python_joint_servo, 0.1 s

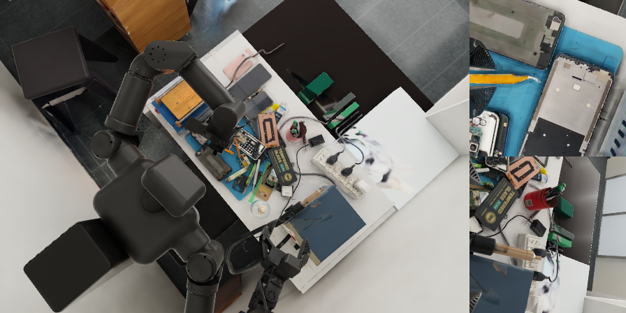R joints 74 -42 -131 -148 -132 66 -1, 263 -323 273, 76 25 -60, 30 -95 -2, 103. L joints 69 156 74 -113 -23 -68 -56, 272 49 37, 1 0 -100, 92 38 1, 18. Camera 190 -130 1224, 8 10 -99, 77 -64 0
right.servo_j([1.295, -0.731, -2.282, -2.587, -2.306, 1.146, -0.021])
right.gripper.move(0.103)
left.servo_j([1.209, 2.722, 1.295, -1.970, -0.407, -1.182, -0.969])
left.gripper.move(0.018)

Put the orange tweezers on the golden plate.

left.servo_j([1.215, 2.721, 1.295, -1.971, -0.410, -1.177, -0.968])
